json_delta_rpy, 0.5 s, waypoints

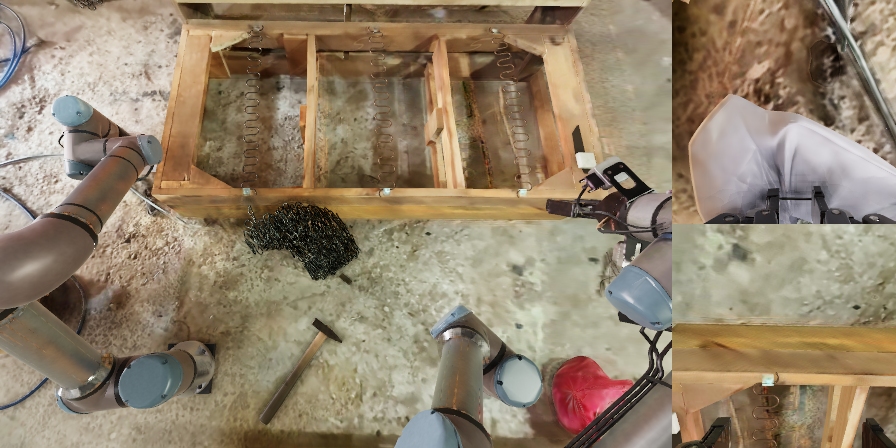R 371 -490 412, 45 2 -89, 0 100 2, 88. L 666 658 78, 17 7 -98, -39 92 0, 25. Camera 137 4 1044, 28 -1 -96, 0 -100 1

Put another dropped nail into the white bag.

{"left": {"position": {"x": 3.2, "y": 2.4, "z": -29.4}, "rotation": {"roll": -0.1, "pitch": 0.1, "yaw": 0.0}, "grip": 0.46}}
